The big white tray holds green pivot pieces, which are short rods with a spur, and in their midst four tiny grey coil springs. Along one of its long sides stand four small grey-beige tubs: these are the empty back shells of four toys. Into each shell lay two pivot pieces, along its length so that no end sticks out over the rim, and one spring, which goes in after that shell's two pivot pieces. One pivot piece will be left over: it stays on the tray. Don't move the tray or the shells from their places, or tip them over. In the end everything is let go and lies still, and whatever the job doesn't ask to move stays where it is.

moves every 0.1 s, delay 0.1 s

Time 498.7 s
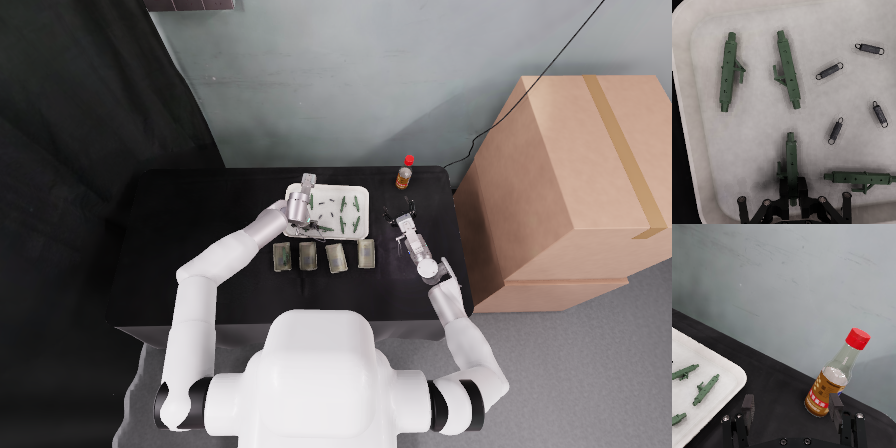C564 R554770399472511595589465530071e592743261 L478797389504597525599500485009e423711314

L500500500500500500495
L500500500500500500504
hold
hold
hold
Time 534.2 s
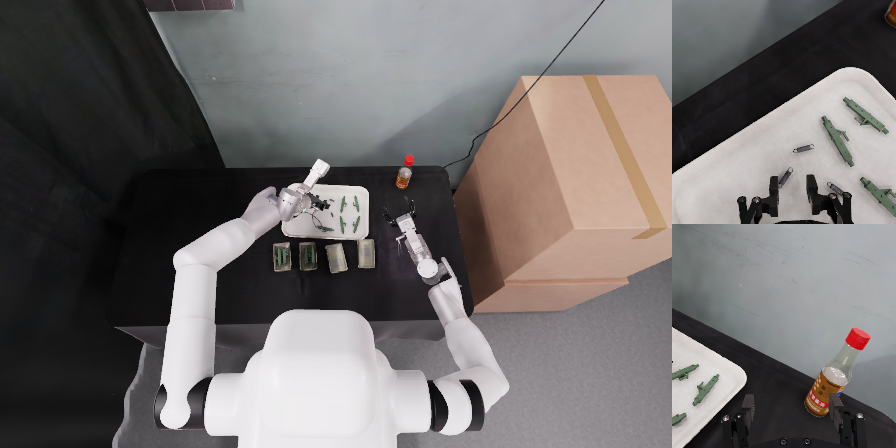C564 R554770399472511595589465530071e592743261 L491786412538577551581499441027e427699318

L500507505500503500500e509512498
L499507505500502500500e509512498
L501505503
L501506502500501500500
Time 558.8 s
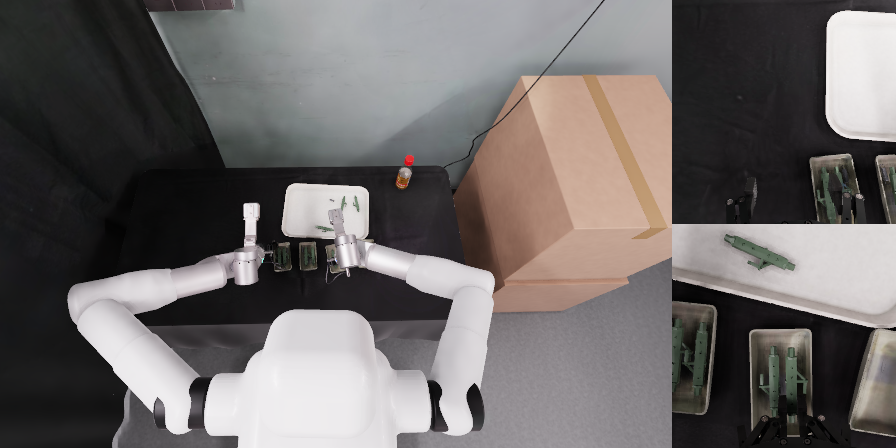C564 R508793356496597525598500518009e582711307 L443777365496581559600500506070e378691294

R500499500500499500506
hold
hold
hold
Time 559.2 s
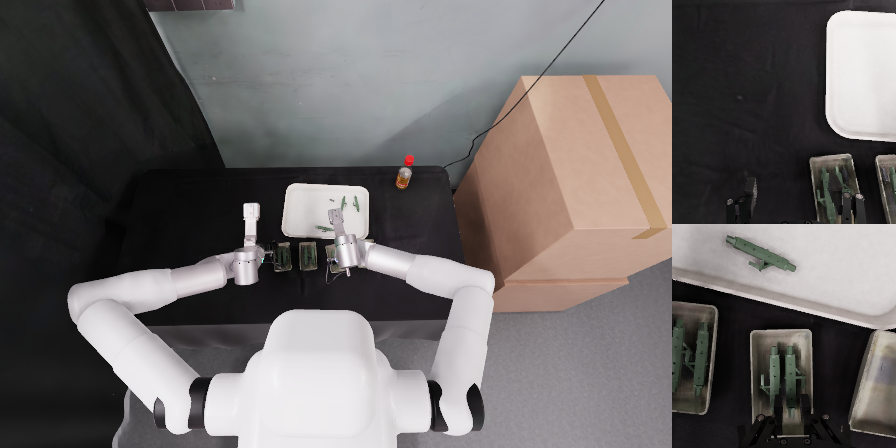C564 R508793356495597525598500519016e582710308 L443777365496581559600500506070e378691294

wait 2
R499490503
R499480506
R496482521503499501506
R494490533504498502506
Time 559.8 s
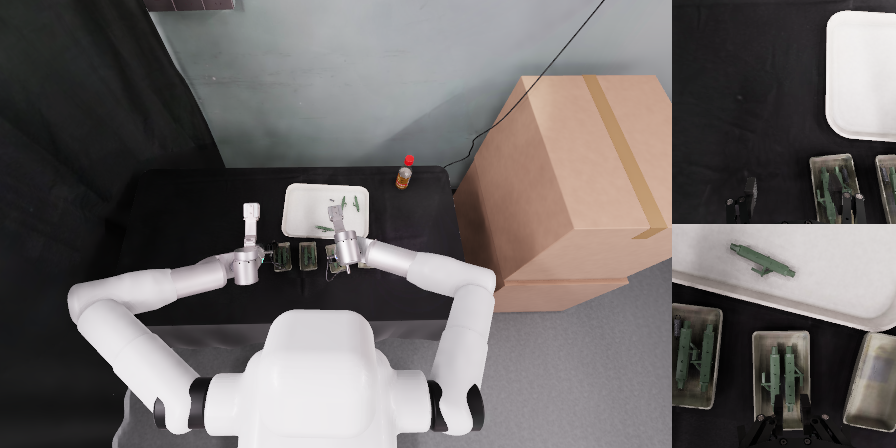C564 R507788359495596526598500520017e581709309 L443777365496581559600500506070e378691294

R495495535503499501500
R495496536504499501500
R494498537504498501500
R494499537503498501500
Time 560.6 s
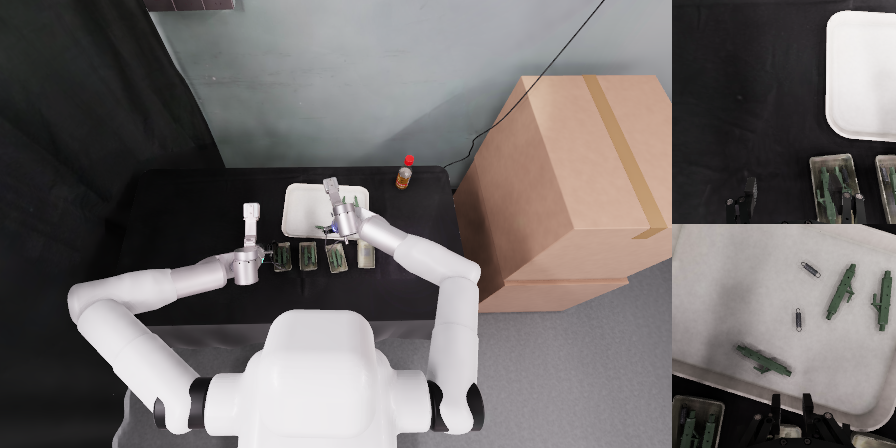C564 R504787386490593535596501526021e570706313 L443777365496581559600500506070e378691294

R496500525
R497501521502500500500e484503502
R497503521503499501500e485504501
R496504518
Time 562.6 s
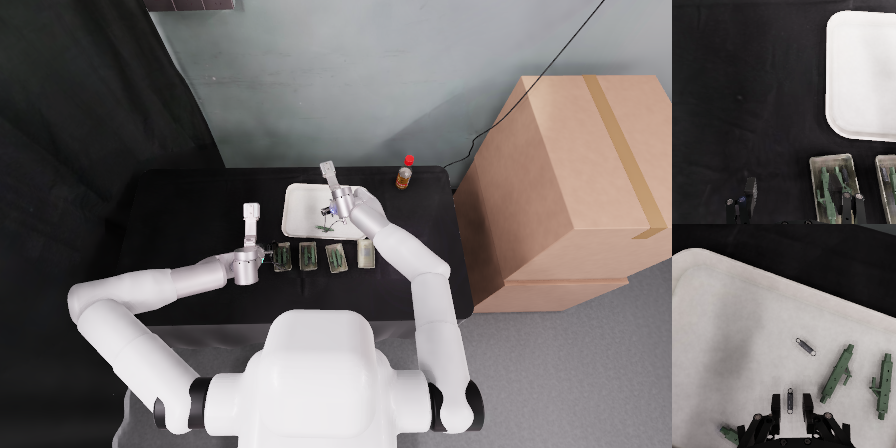C564 R501792404487591540595500530021e553707316 L443777365496581559600500506070e378691294

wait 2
R500505500500501500500
R500508500
R500510499
R500508499501501500500
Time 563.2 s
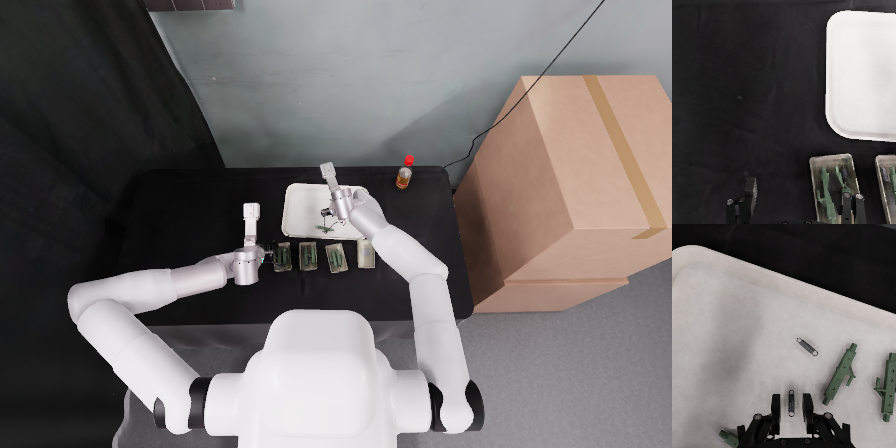C564 R501794404487591540596501529021e552708315 L443777365496581559600500506070e378691294

R501505499
R500505499
R501506501
R500506500
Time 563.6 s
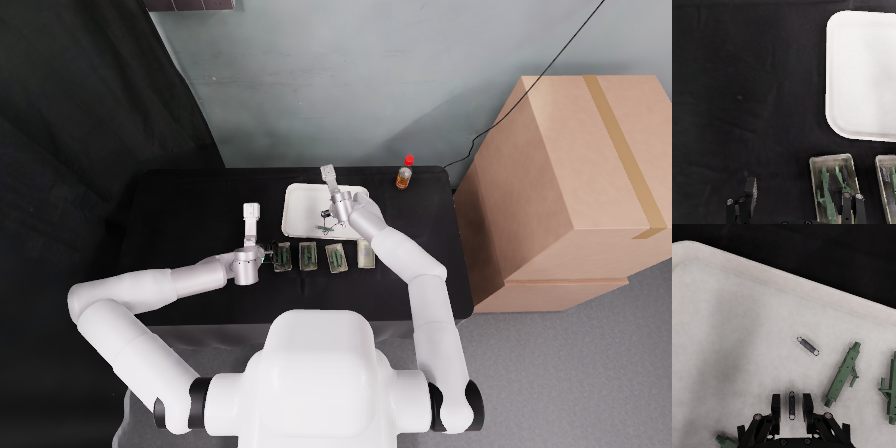C564 R501796404487590541596501529021e552709315 L443777365496581559600500506070e378691294

R501504500499500499494
R500502500500500499494
R500501500500500500490
R500501499500500500491
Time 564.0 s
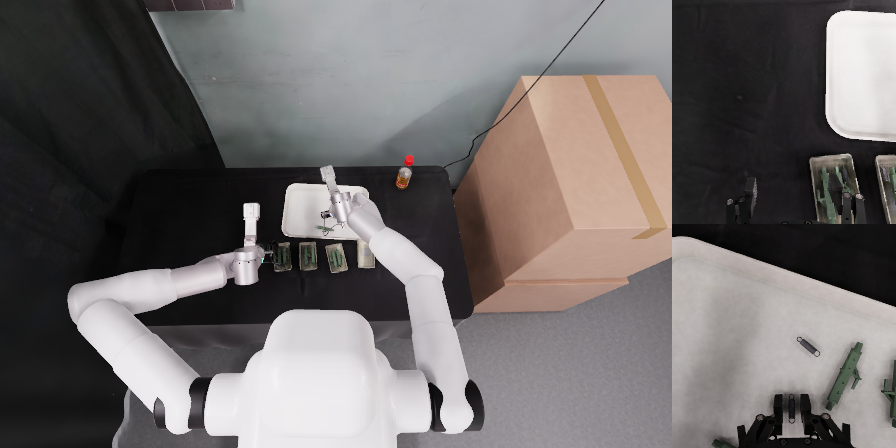C564 R501797404488591541596500529014e550709315 L443777365496581559600500506070e378691294

R502501500500500500492
R501500500500500500495
hold
hold
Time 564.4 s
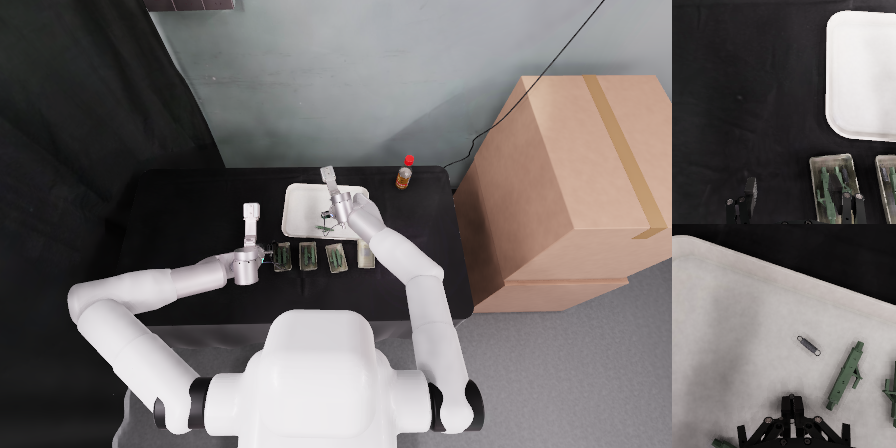C564 R501798404488591541596500528003e551709315 L443777365496581559600500506070e378691294

hold
hold
R501500500500500500504
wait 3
R499489499
R499479499499501500500
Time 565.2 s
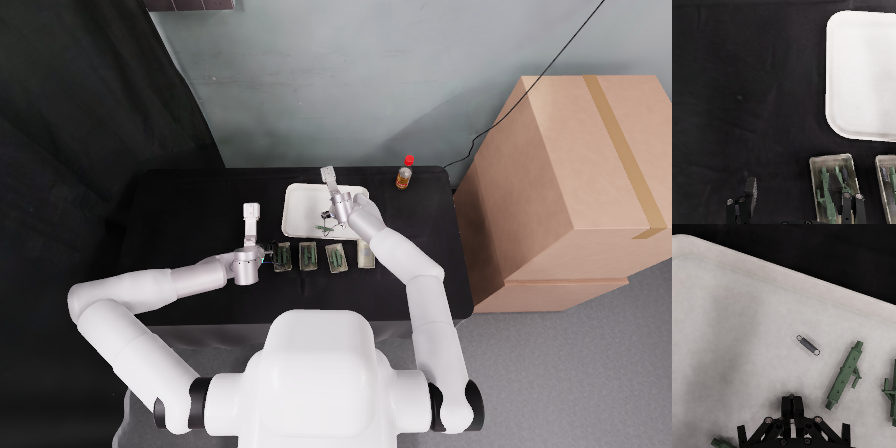C564 R501797403488591540596500528003e553709315 L443777365496581559600500506070e378691294

R499470486499502500500
R498467473499503500500
R496479465498502501500
R495490464
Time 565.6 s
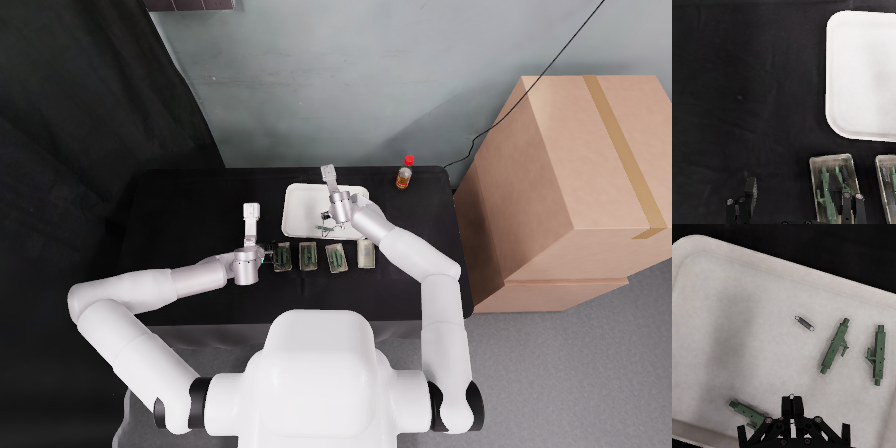C564 R501786394491592539597500524003e562708314 L443777365496581559600500506070e378691294

R497499462498501500500
R497501476e511511494
R496501476499501500500e510511493
R499502468498502500500
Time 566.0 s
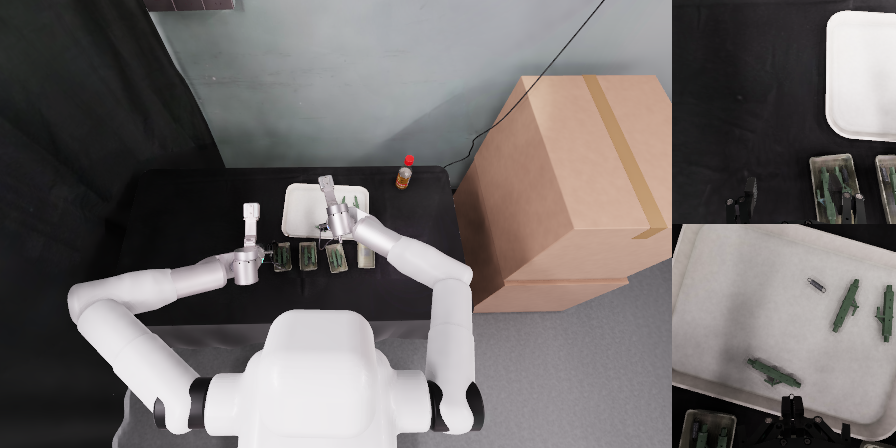C564 R501785383492592538598499521003e570710312 L443777365496581559600500506070e378691294

R497502464498501501500
R498501477
R498504481499501500500
R499507482
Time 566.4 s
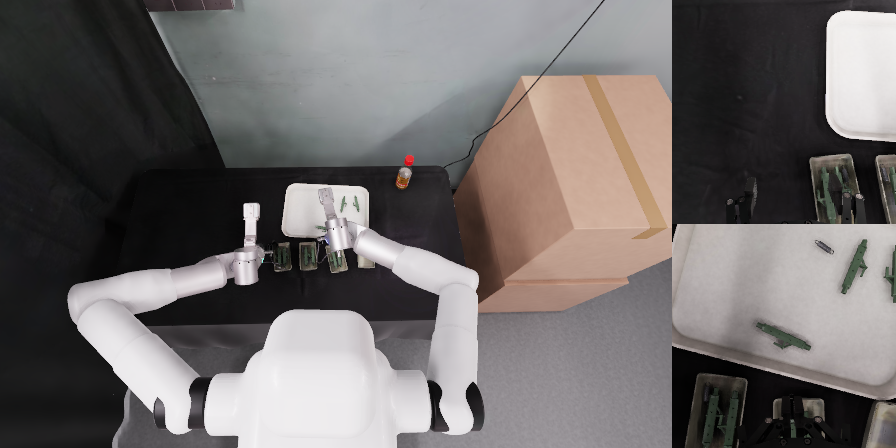C564 R500786372493593537598500519003e574713310 L443777365496581559600500506070e378691294

R499508482498501500500e504498500
R500507485e504495501
R501502494
R500504497
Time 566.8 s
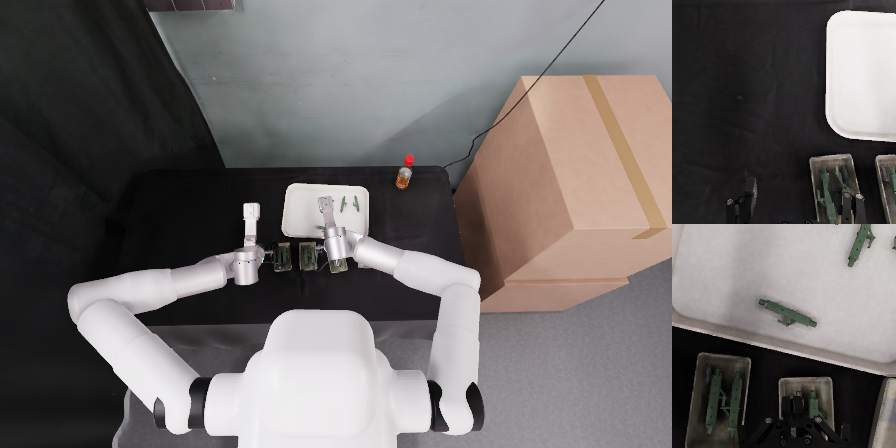C564 R499788366493593535598500519003e575713309 L443777365496581559600500506070e378691294

R500506499
R500508498
R500508497e499496502
R500505497e499493503
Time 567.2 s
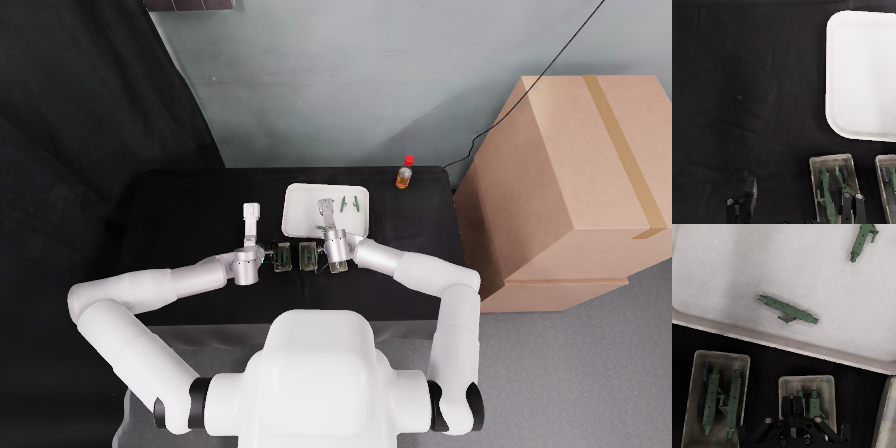C564 R499791365493593535598500518003e575713309 L443777365496581559600500506070e378691294

R500504500
R499505501
R500505501
R500503499
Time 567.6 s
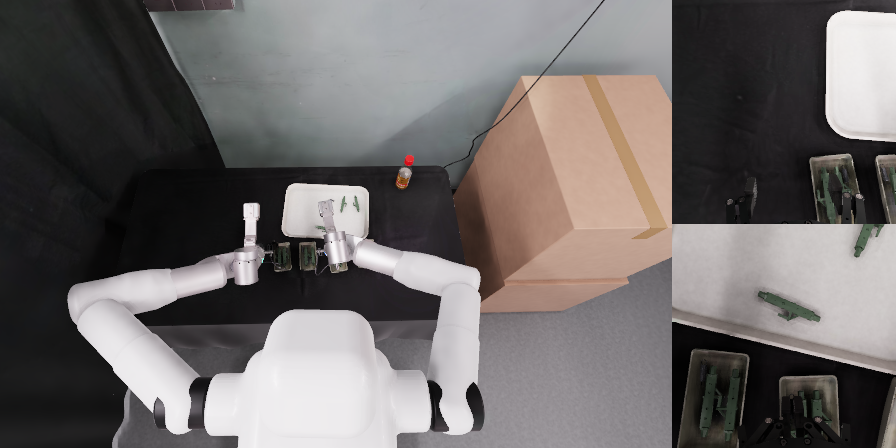C564 R499793366493593535598500519003e574712310 L443777365496581559600500506070e378691294

hold
hold
hold
R499501499500500500514
R499501500500500500510
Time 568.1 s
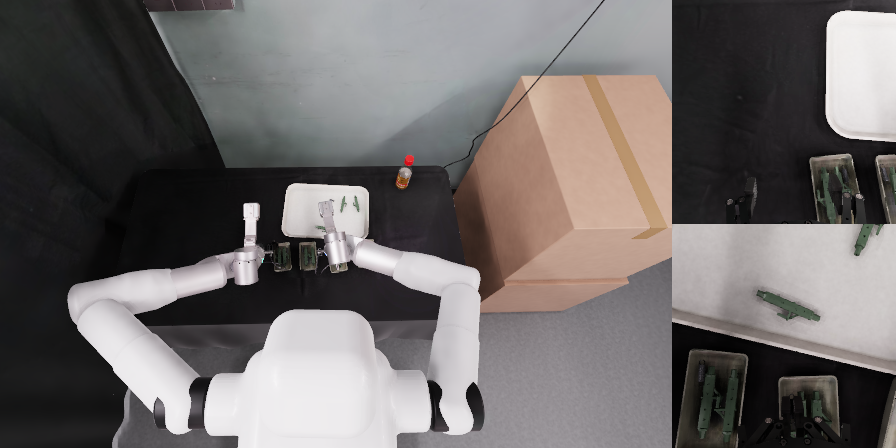C564 R499793366493593535598500518006e574712310 L443777365496581559600500506070e378691294

R500500500500500500506
hold
hold
hold
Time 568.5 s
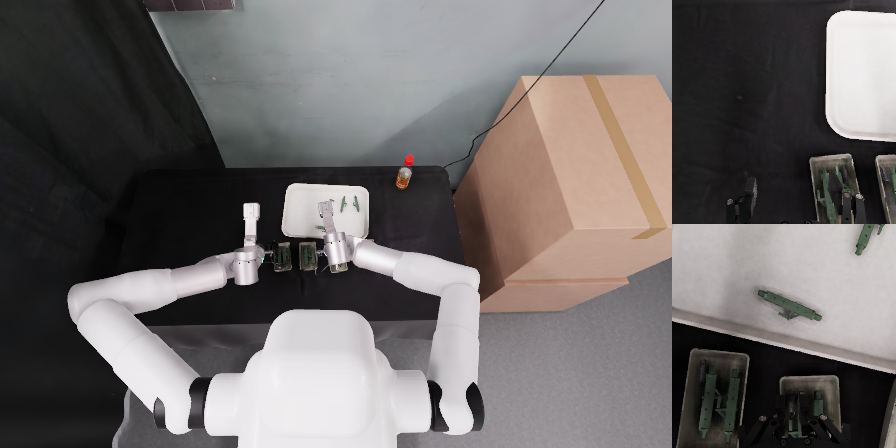C564 R499793366493593535598500518012e574712310 L443777365496581559600500506070e378691294

R501491502
R502482504
R508482518501500500510
R514488529502501501510
R516493528502502500507
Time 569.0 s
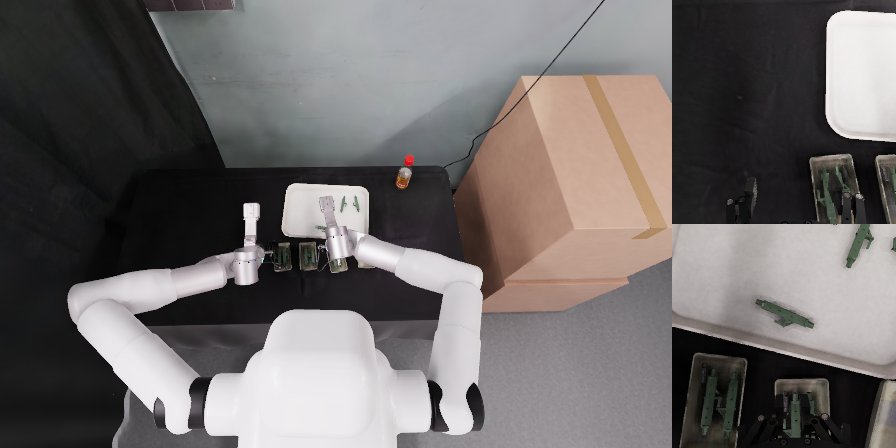C564 R502788371493593536598500519020e575709311 L443777365496581559600500506070e378691294

R516495528
R516497532501501501500
R518497534
R518498533502502500500
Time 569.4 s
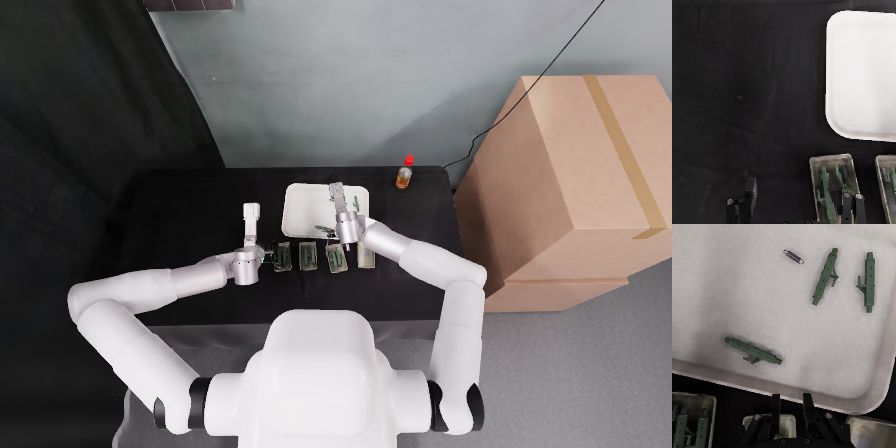C564 R509787382493593537598501518021e575707311 L443777365496581559600500506070e378691294

R517497534503502500500
R517498533
R518498533
R518498532502501500500
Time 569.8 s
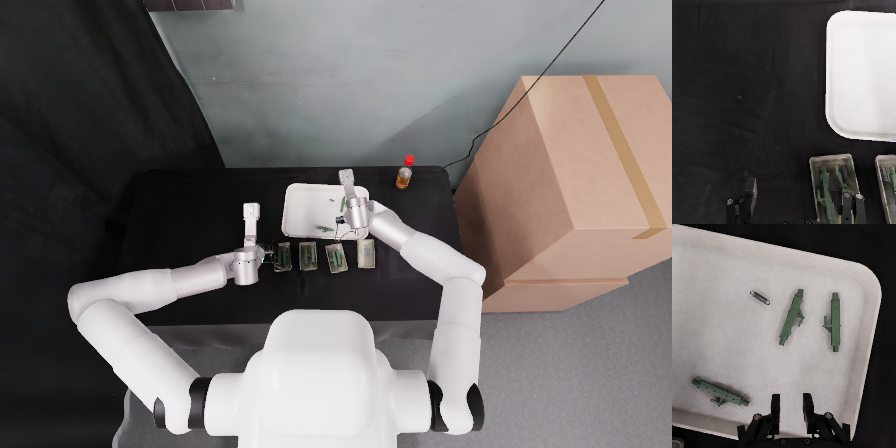C564 R516787395493592539599500517021e573706313 L443777365496581559600500506070e378691294

R516498529
R510499518
R507500515
R507502515501501500500
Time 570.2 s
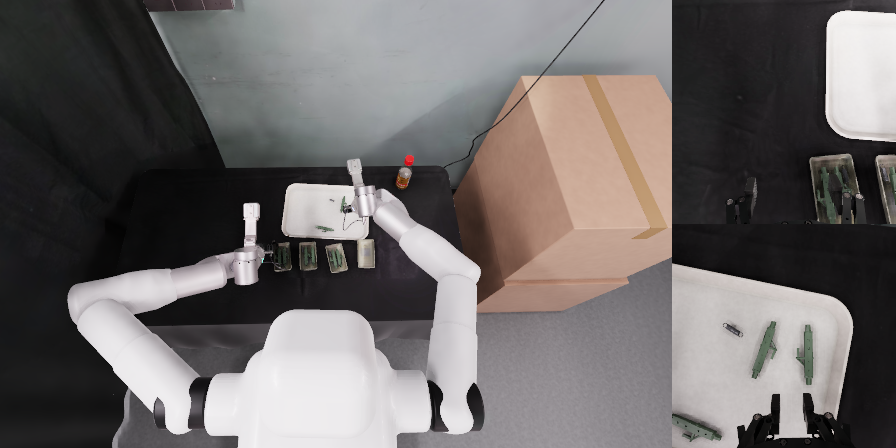C564 R521788403493591540599500516021e569704314 L443777365496581559600500506070e378691294

R508502515
R506501512
R504502509
R503503507
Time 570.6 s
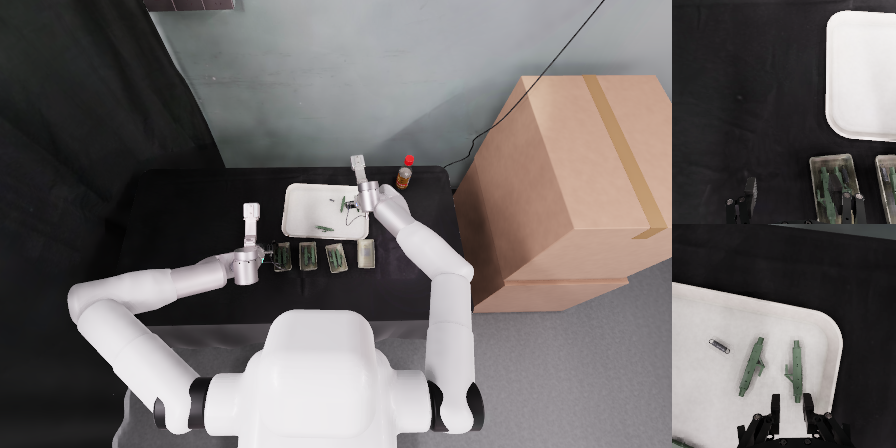C564 R524789408494591541599500515021e566704315 L443777365496581559600500506070e378691294

R503504505
R503504504501501500500e496505499
R502506503
R499507501
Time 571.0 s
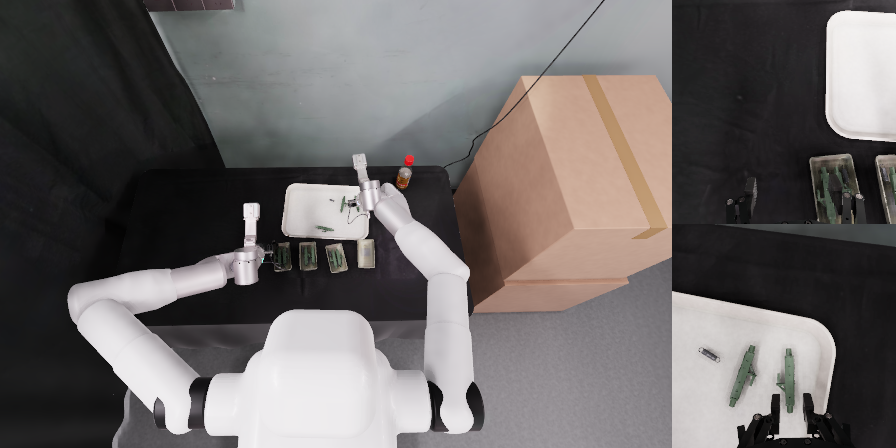C564 R525791410494591542599500514021e564705315 L443777365496581559600500506070e378691294

R499504501
hold
hold
hold
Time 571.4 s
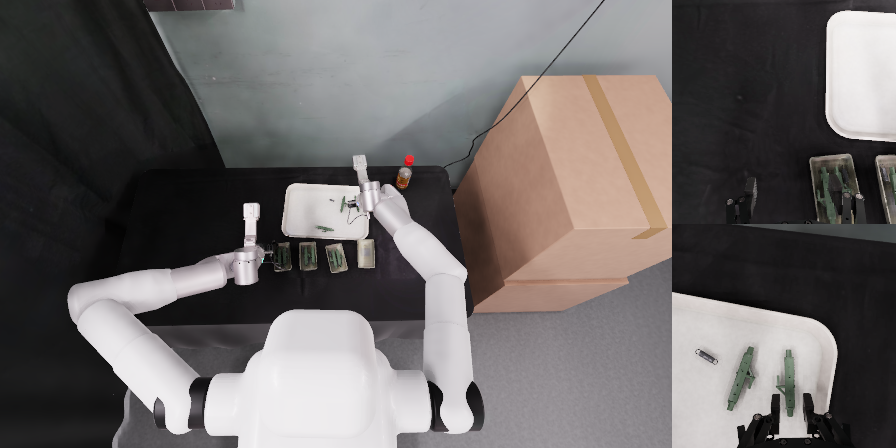C564 R525792410494591542599500514021e563706315 L443777365496581559600500506070e378691294

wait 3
R500505500
R500508499500499500500
R500509499
R500508500
R500506499500499500500
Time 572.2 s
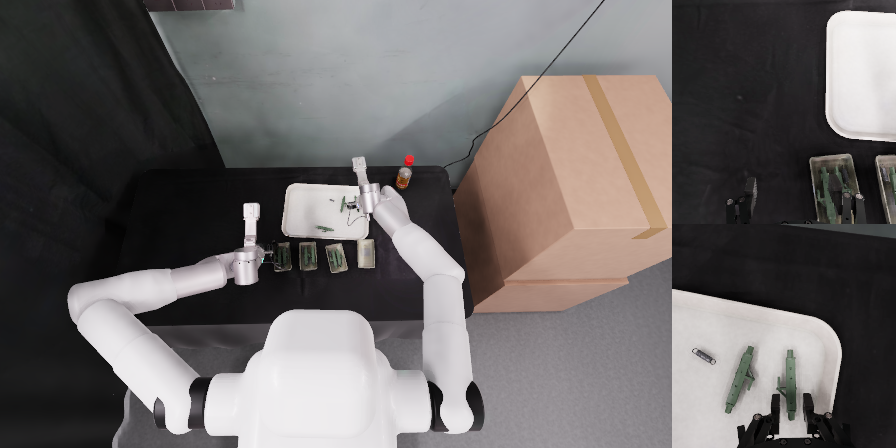C564 R525795410494591542599500515021e561707315 L443777365496581559600500506070e378691294

R501506499
R501506500
R501505500
R500503500500500500494
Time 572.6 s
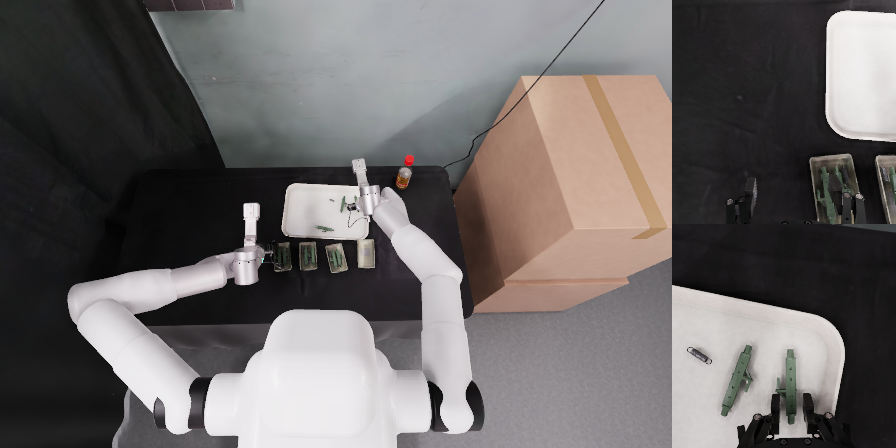C564 R525797410493591542599500516021e560708315 L443777365496581559600500506070e378691294

R500502500500500500494
R500501500500500500489
R500500500500500500491
R500500500500500500492
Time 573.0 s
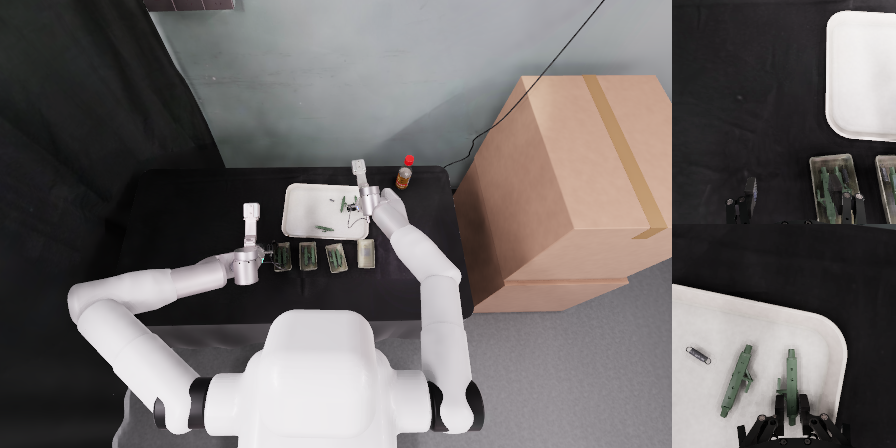C564 R525798410493591542599500516009e560708315 L443777365496581559600500506070e378691294

R500500500500500500495
R500500500500500500495
R500500500500500500495
R500500500500500500504
hold
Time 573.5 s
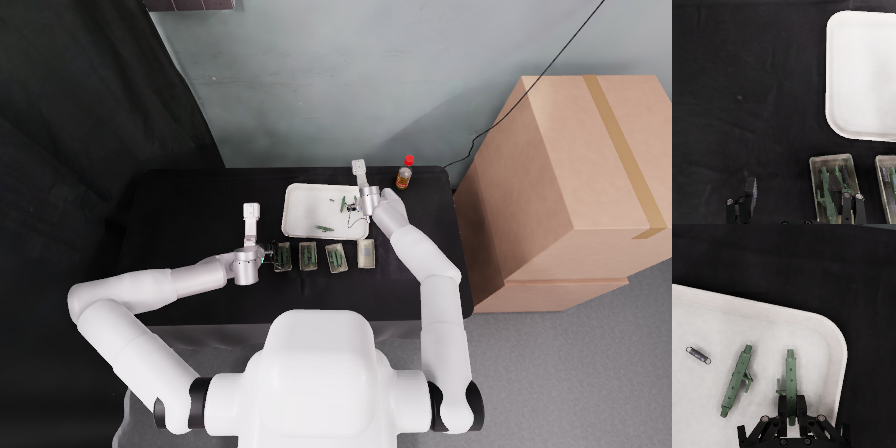C564 R525798410493591542599500516009e560708315 L443777365496581559600500506070e378691294

hold
hold
R500489499
R500478498500501500500
R501468485501503501500
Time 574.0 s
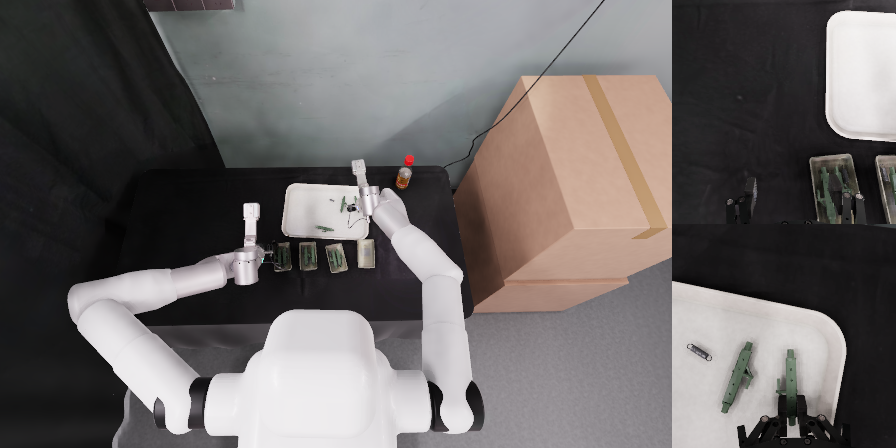C564 R525794409494591541599500515009e565707314 L443777365496581559600500506070e378691294

R501466470501504501500
R501479463501503501500
R499493463
R501500461500502501500
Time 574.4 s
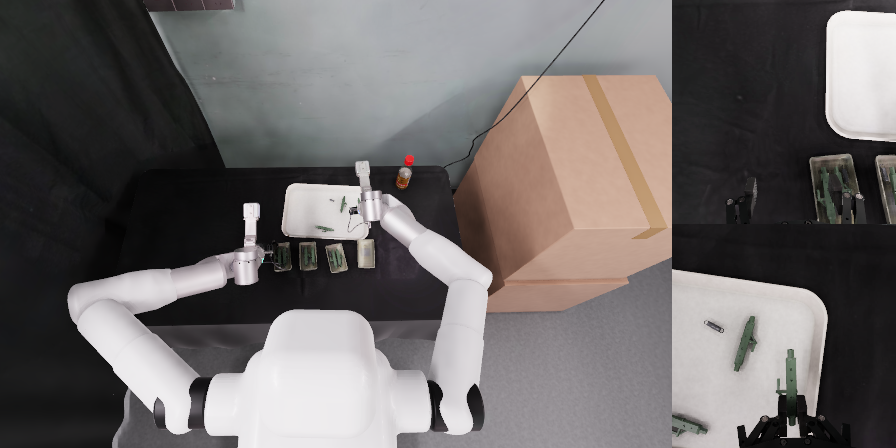C564 R526786396496590543600499510009e579707310 L443777365496581559600500506070e378691294

R501499475e518509488
R500500474500501501500e516510488
R501500468501502500500
R502501462500503500500
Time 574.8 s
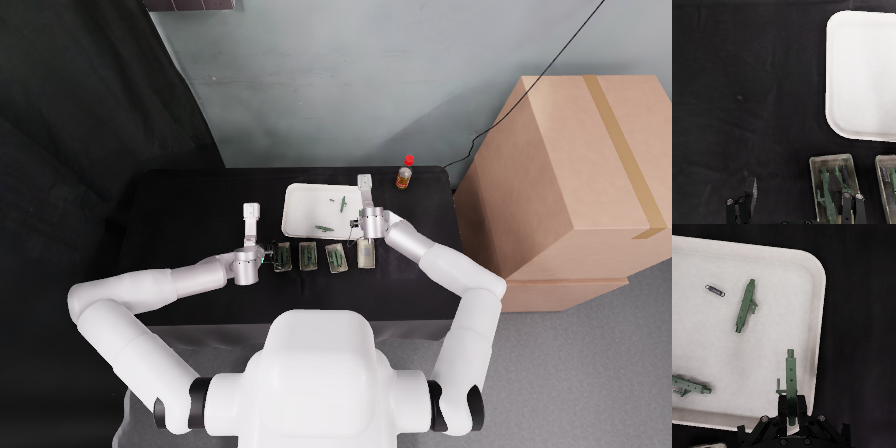C564 R527785384498590545600499506009e588709305 L443777365496581559600500506070e378691294

R500500474
R501500475500501501500
R503500469501503501500
R503502463
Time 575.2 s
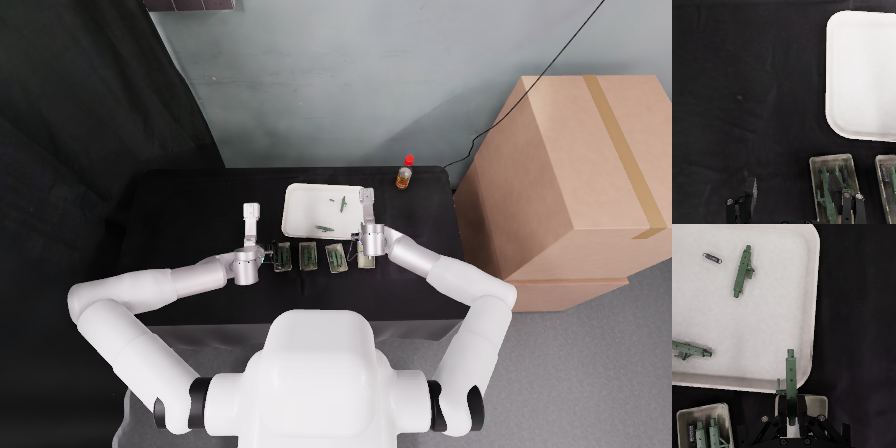C564 R528785372499589545600500502009e593711300 L443777365496581559600500506070e378691294

R501502474499501500500
R501507481500502500500
R501511483
R502513481e504498498
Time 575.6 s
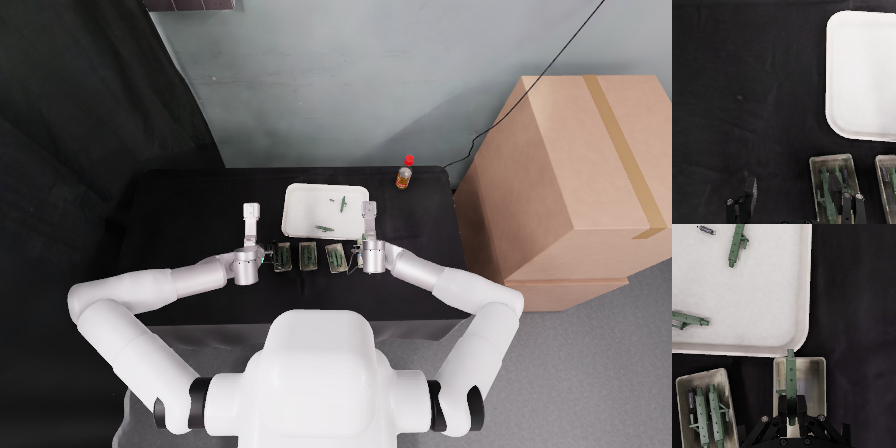C564 R528788363500589546600500500009e597712296 L443777365496581559600500506070e378691294

R502509486500501500500e503495500
R501507494
R500507499
R500508500
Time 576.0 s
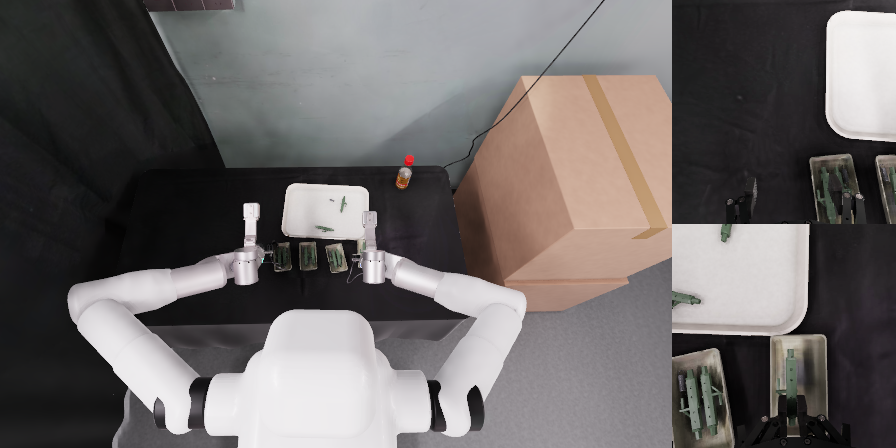C564 R528792360500589546600500499009e598712296 L443777365496581559600500506070e378691294

R500508499
R500505499
R500505500e497495505
R500506501e497495505
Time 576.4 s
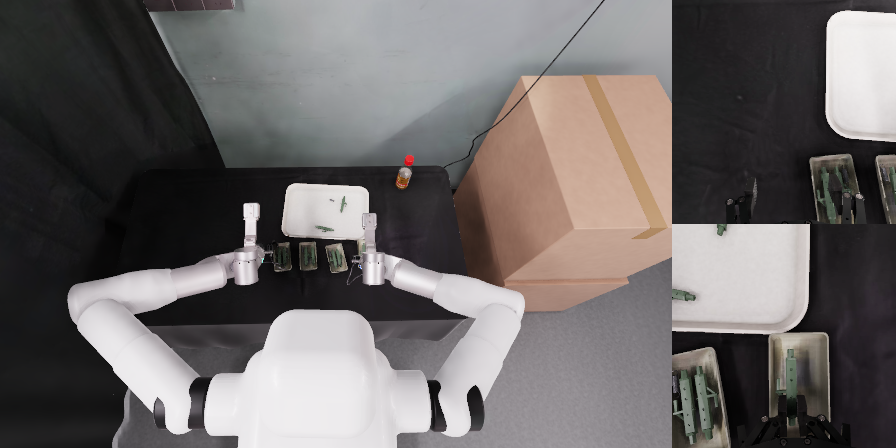C564 R528794359500589545600501499009e597712296 L443777365496581559600500506070e378691294

R501503502
hold
hold
hold
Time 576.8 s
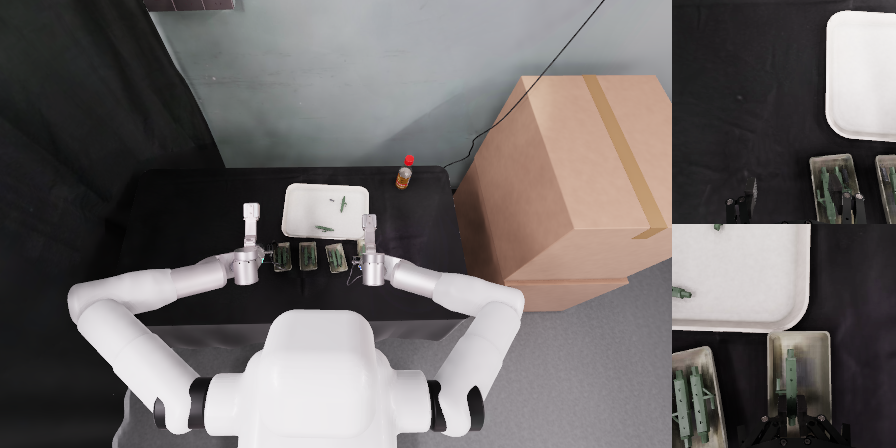C564 R528795360500589546600500499009e597712297 L443777365496581559600500506070e378691294

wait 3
R500500500500500500514
R500500500500500500506
hold
hold
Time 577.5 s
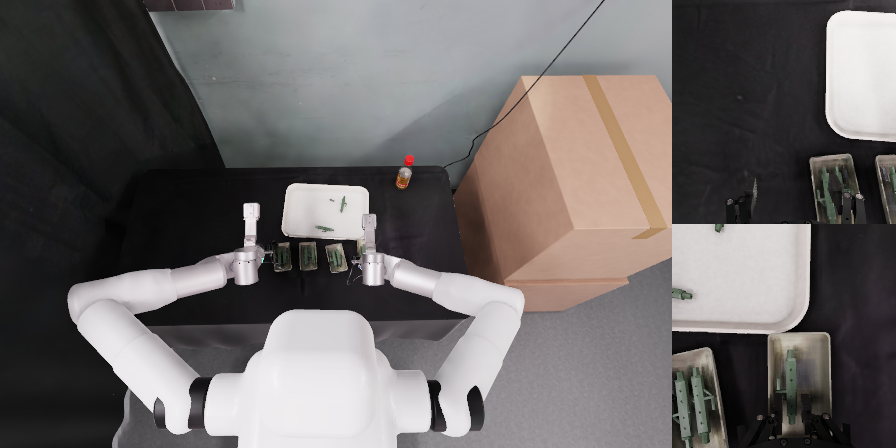C564 R528795360500589546600500499016e597711297 L443777365496581559600500506070e378691294

hold
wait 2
R499490501
R499480502
R494478515501502500507
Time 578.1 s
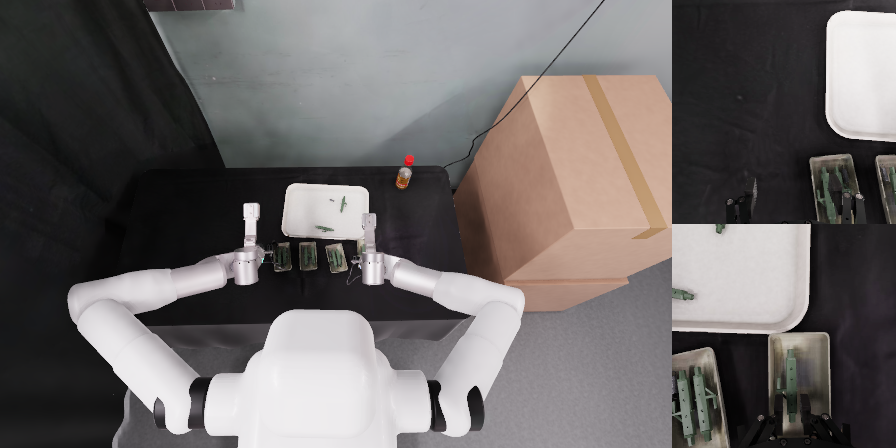C564 R528792360500589545600500499016e596711298 L443777365496581559600500506070e378691294

R490483527501504500507
R489488527501503500505
R490493529501503500500
R489498532501503500500e476494518
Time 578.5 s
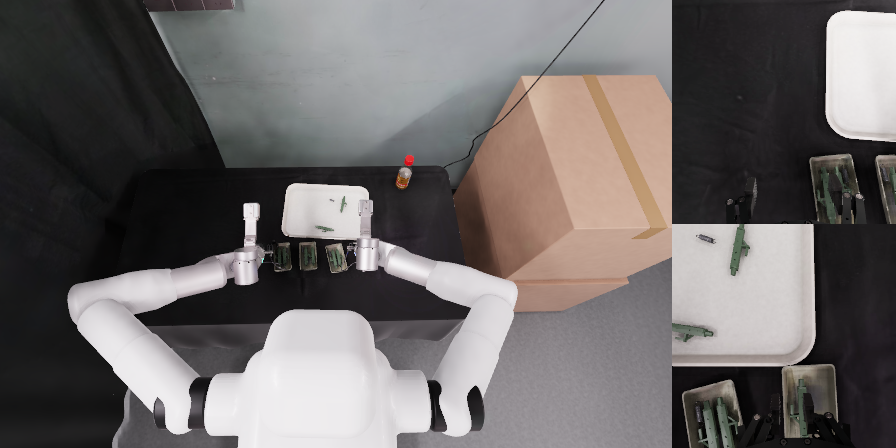C564 R524787371503589546600500494021e591709303 L443777365496581559600500506070e378691294

R486498534501504500500e473494518
R493498521
R492500520500502500500
R490501528500503500500
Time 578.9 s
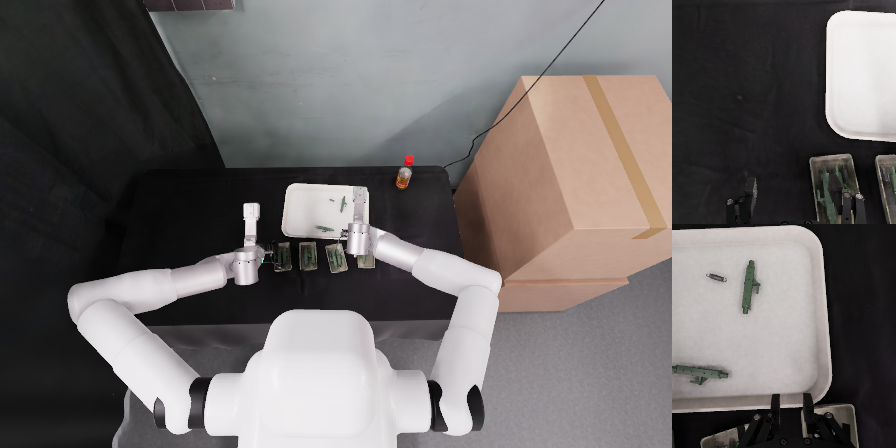C564 R521787381505588547600500490021e582708308 L443777365496581559600500506070e378691294

R487498534501504500500
R492499520
R492499521501502500500
R490501528501503500500
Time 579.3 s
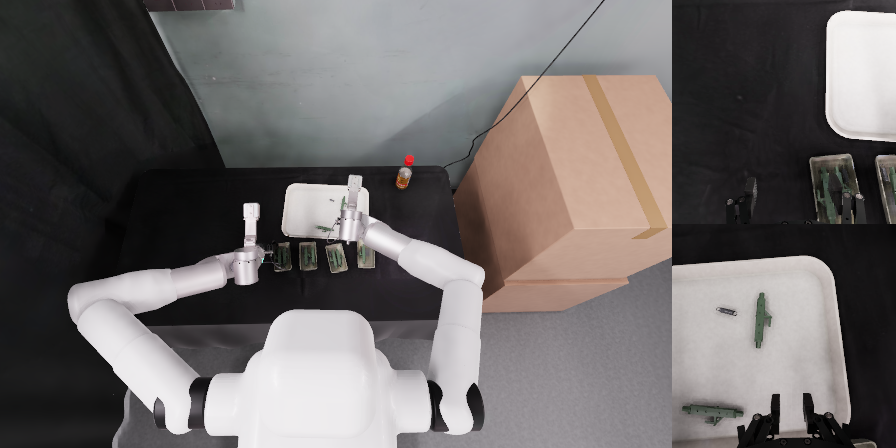C564 R517787392507588548599500486021e572708312 L443777365496581559600500506070e378691294

R488499531501503500500
R493499520
R495501516500502500500
R495503516500502500500
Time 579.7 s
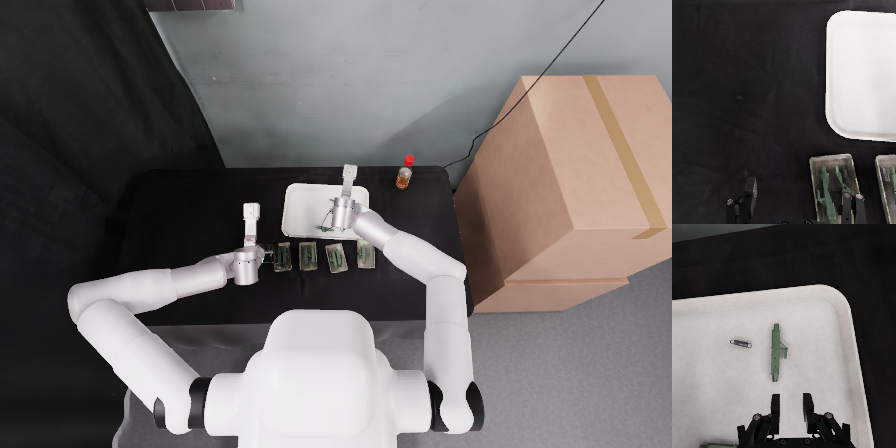C564 R513787402508587548599500483021e562708315 L443777365496581559600500506070e378691294

R494503515501502500500
R496502513
R498502506
R499503504500501499500
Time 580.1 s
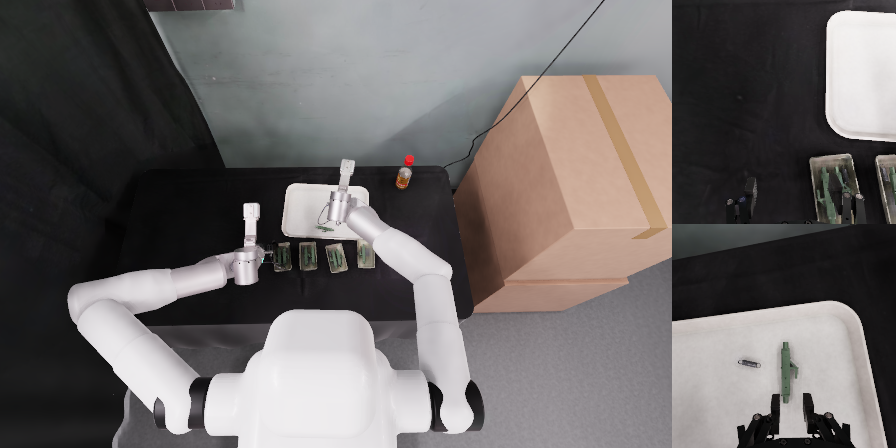C564 R511788407509587549598501481021e554708315 L443777365496581559600500506070e378691294

R499505504
R497506504
R499507504499501500500
R499508502
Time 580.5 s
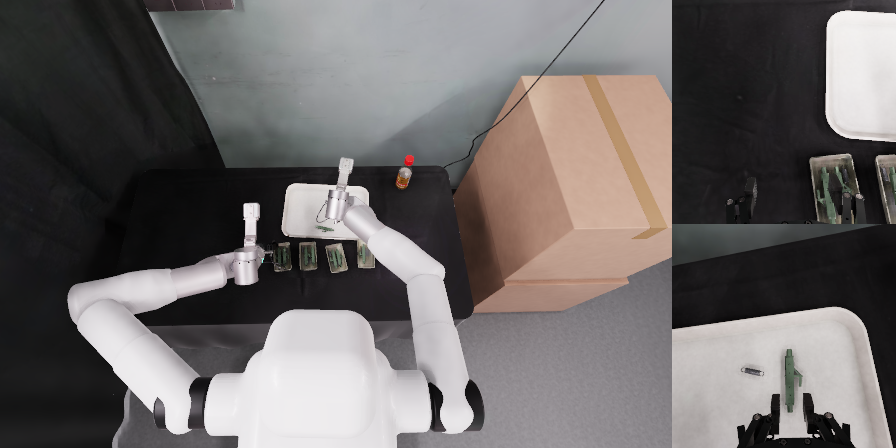C564 R511789409510587549598500480021e550708315 L443777365496581559600500506070e378691294

R500509500
R500507499
R501504498
R500502498
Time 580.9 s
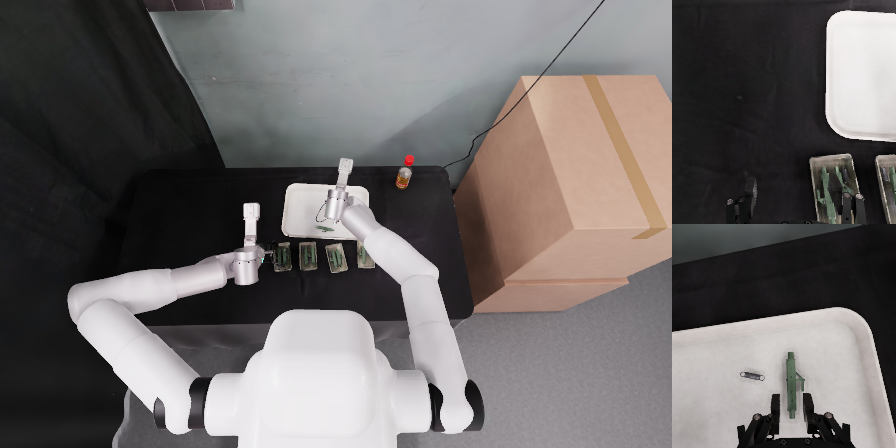C564 R510791410510587549598500480021e548709315 L443777365496581559600500506070e378691294

R501502498
R501502498
R501502499
R500502499
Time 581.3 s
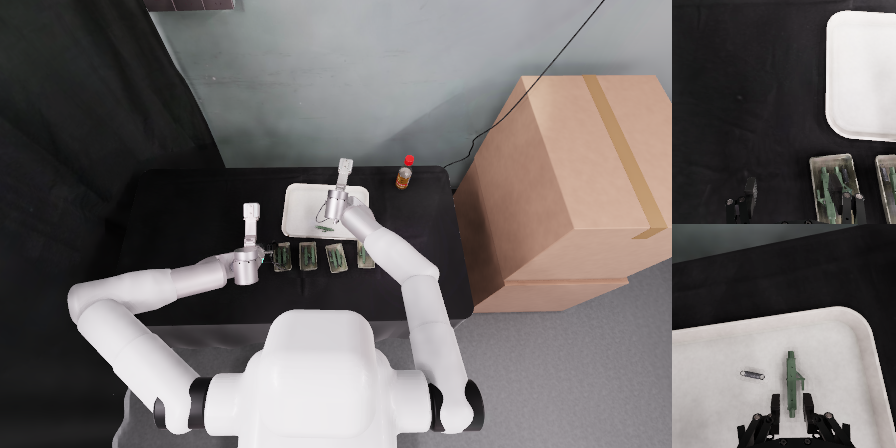C564 R511791409510587549598500480021e548709315 L443777365496581559600500506070e378691294

hold
hold
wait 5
R500505500
R500508500
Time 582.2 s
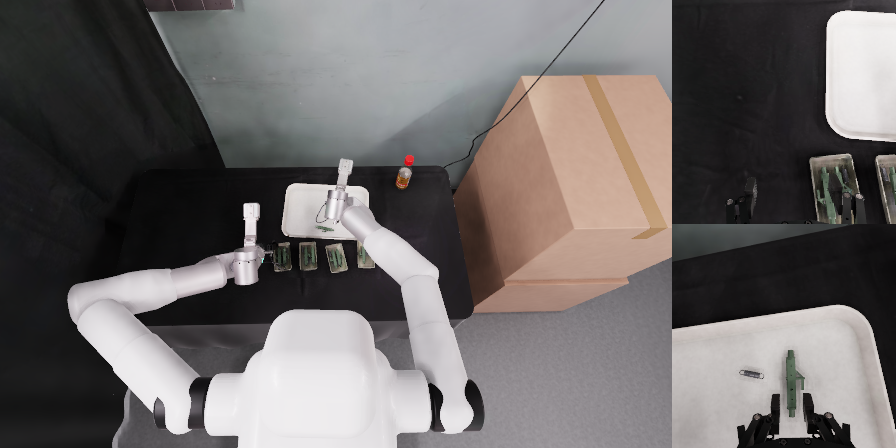C564 R510792409510587549598500480021e547709315 L443777365496581559600500506070e378691294

R502509499
R502508500
R502506501
R501505500
